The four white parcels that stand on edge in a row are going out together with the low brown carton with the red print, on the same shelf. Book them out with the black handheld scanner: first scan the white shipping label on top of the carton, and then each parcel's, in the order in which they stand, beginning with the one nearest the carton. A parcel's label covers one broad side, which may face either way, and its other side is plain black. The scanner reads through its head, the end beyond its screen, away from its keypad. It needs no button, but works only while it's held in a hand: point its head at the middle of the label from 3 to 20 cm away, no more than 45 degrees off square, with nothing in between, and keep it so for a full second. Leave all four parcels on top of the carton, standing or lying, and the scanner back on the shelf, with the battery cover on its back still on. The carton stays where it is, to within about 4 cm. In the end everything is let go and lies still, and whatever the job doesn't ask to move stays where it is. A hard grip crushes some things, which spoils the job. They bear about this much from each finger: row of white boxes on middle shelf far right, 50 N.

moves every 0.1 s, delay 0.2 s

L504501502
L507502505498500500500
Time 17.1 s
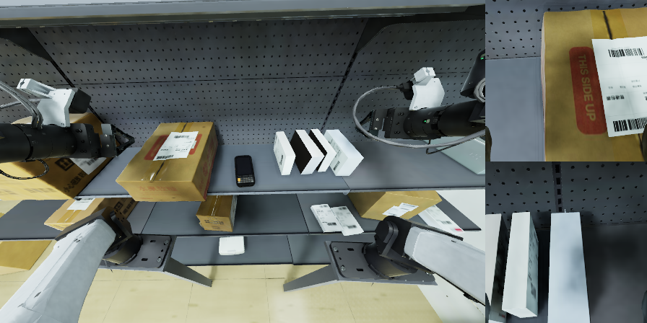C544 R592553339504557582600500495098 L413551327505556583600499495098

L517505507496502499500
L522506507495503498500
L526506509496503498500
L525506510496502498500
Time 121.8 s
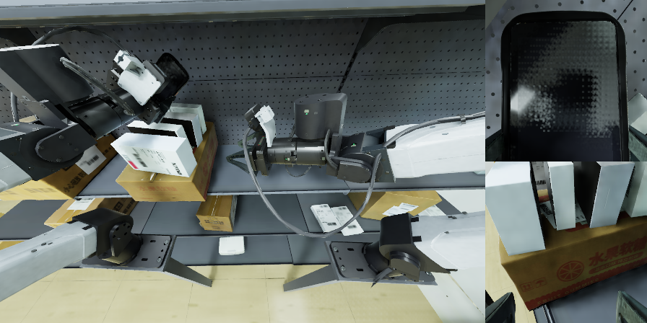C544 R492557320412528537540502592066 L447527352529498596563576482071

R534509504498507496500 L507471497506485485490
R530509503499506496500 L510470496506489485490
R533508502499506497500 L516475495504490483490
R535509502499505496500 L514479496502487481490
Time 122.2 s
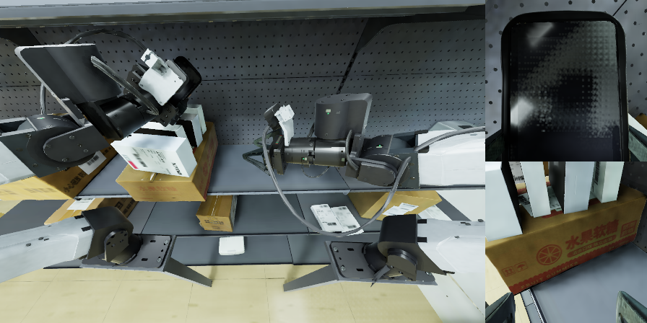C544 R504558323416530546549503587066 L458529351524504597566572481071

R530511502499505496500 L509478497503487483490
R530510501499505496500 L513483495500489482490
R532511501498505496500 L513487495498487480490
R528512500498504496500 L509486496499488482490
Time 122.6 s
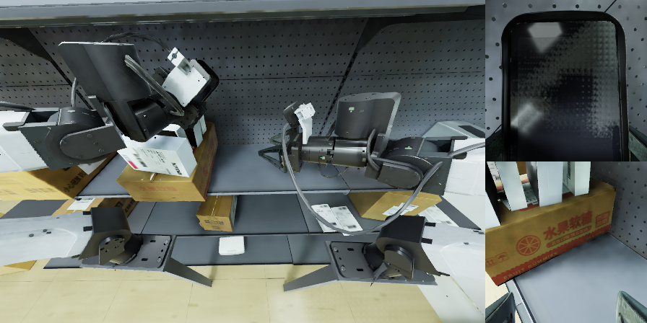C544 R513558324419530551554502584066 L465531350519508598571567481071

R531510501498505497500 L516496495496490483490
R532511500498504496500 L516504495493489483490
R527512499498503497500 L511501497495489485490
R529511499498504497500 L514507495493490484490
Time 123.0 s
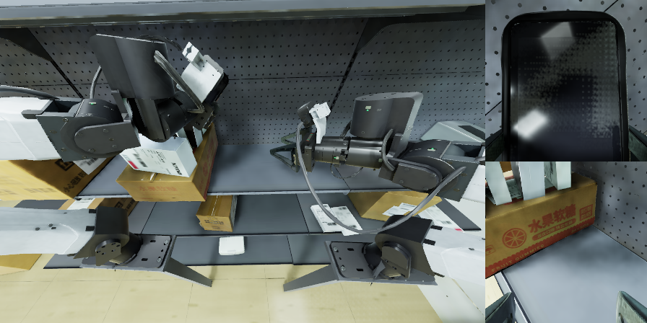C544 R523558326424531556560502580066 L473533349514514598580557480071

R531512498497503497500 L514512495490488483490
R525511498498502497500 L509507497493489486490
R527510499498504497500 L511514496491489486490
R528511498498503497500 L509520495489488487490
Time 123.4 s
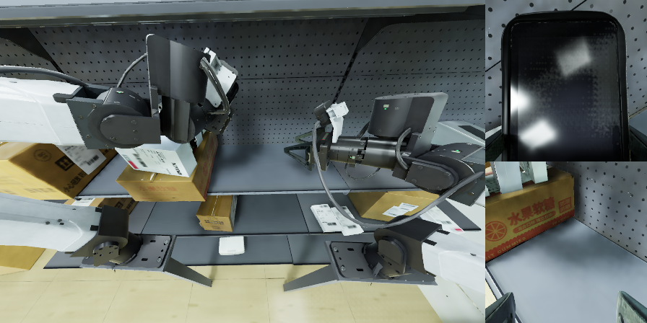C544 R532558328428532562566502575066 L480538347512523597585547478071

R524510498498503498500 L506514497492488489490
R523510501497505497500 L508519496490488489490
R519509501498504497500 L508523494488489489490
R516509501498504497500 L507517496491490491490
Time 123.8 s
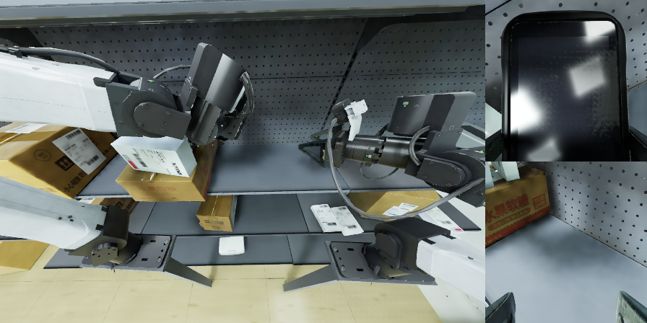C544 R541558330434532567571501570066 L486546346509537593591535477071

R511505501499503498500 L508523494489490491490
R503503498 L507528494487489491490
R501502497 L509533496484487490490
R500502497 L508538497483486491490
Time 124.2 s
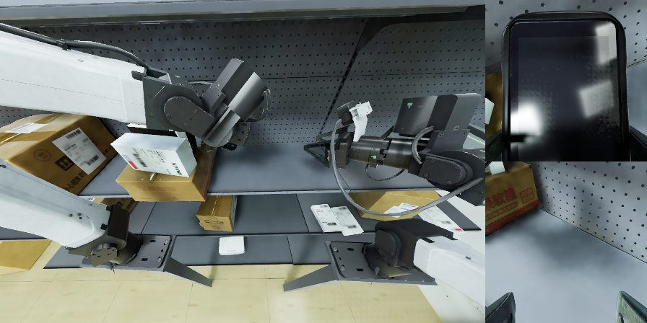C544 R546560331437535570575501566066 L490555345505551586595524480071

R500501497 L506539496483485491490
R500501498 L504539496483485492490
R501501498 L502538498484485492490
L502538499484485493490
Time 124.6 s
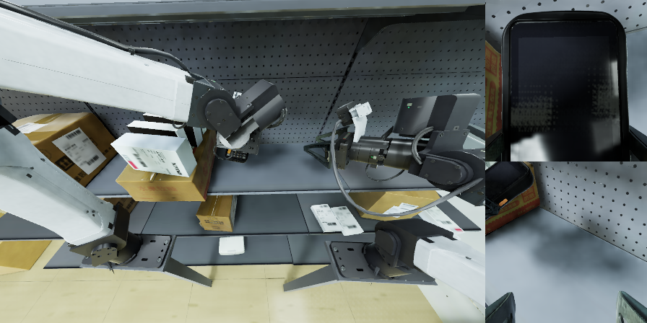C544 R545560331437535569574501567066 L496569343502568573598511487071

L503538499485486493490
L503538500486486494490
L505536503489488494490
L506533506493489494490
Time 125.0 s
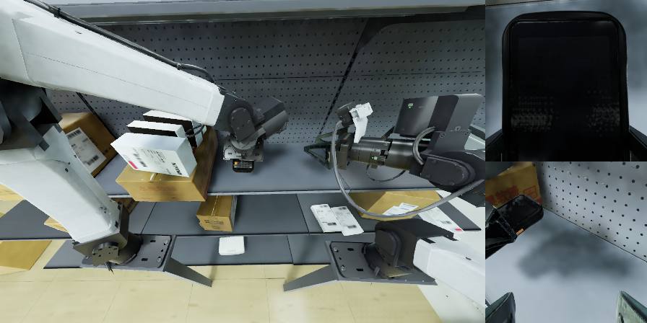C544 R545560330437535569574500568066 L498583343500581558600501499071

L505522506497492496490
L501517505500495499490
L496514504502497501490
L492515504503497503490
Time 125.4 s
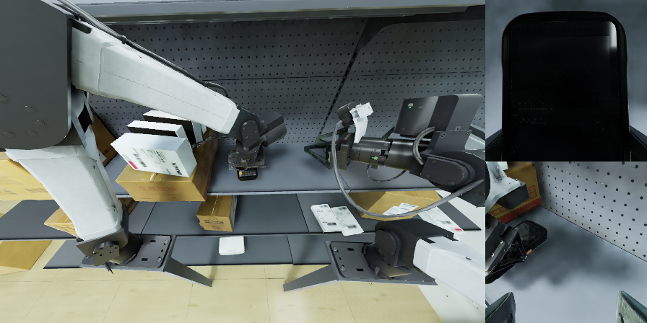C544 R546560330437535569574500567066 L500593342500587549600496507071

L488517503503497505490
L486517502502498507490
L486516502503498507490
L487513502503499506490
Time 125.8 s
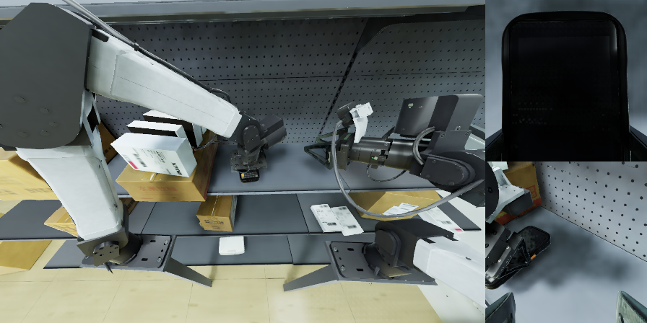C544 R546560330437535569574500567066 L501596343500587549600495508071

L487513502503499506490
L487514502503499506490
L487513503503499507490
L487512502503499507490
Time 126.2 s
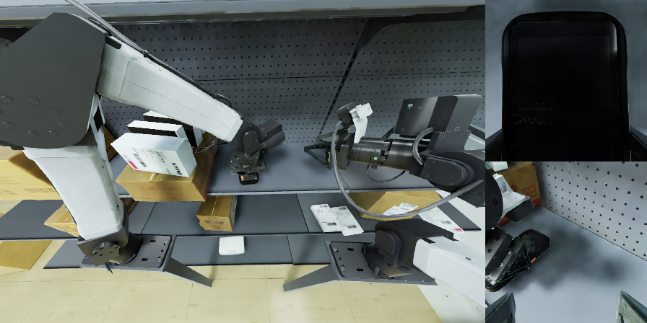C544 R546560330437535569574500567066 L501599343500587549600495508071

L487511502503500508490
L487508502504500507490
L487507502504500507490
L486506502504500507490
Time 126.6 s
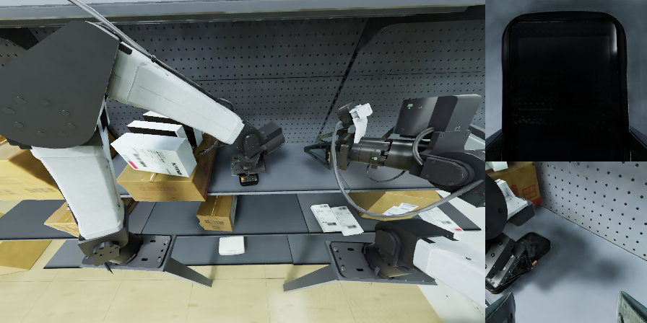C544 R546560330437535569574500567066 L501601343500587548600495508071

L487505502503500507490
L486505502503500508490
L486505502503500508490
L487505502503500507490
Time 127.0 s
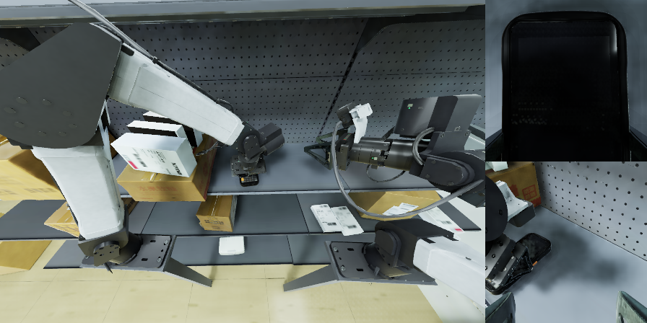C544 R546560330437535569574500567066 L501601343500587549600495508071

L488504501503500506490
L491503500502499505490
L495502499500499503490
L496502499
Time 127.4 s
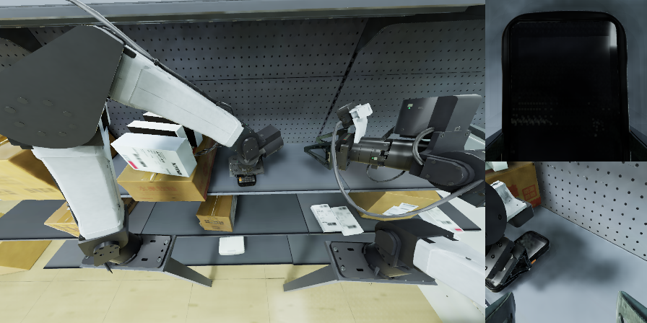C544 R546560330437535569574500567066 L498602344497586551600499508071

L497502499
L498502499
L498502499
L499501499
hold
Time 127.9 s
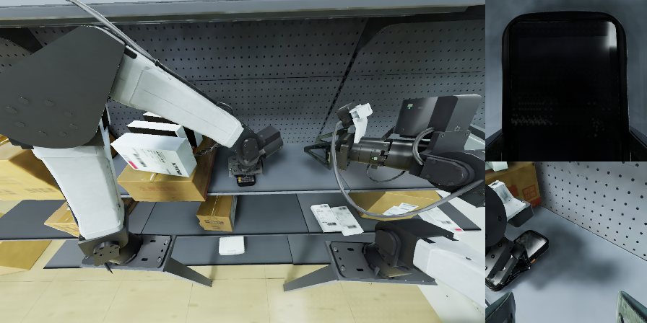C544 R546560330437535569574500567066 L498602344496585552600500508071

hold
hold
hold
hold
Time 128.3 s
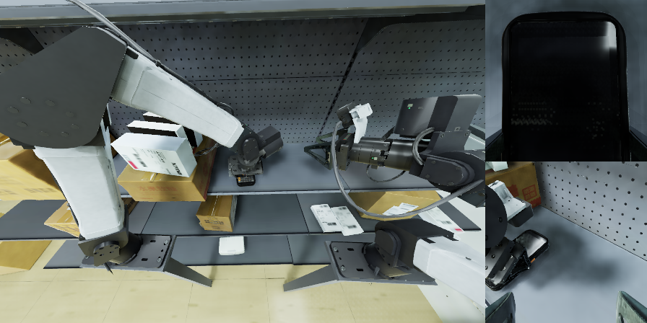C544 R546560330437535569574500567066 L498602344495585552600501508071

hold
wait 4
L500501499500501500528
L500501499500501500528
L500501499500501500522
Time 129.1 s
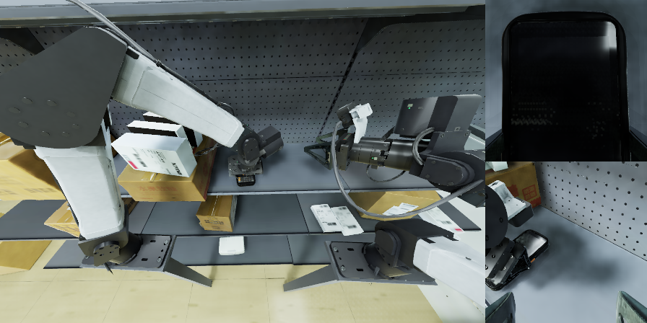C544 R546560330437535569574500567066 L498602344495585552600501509076

L502499500
L502499500
L502499500
L500493496500500499500
L498487492499501501500
L499474490500500500500
L502461489
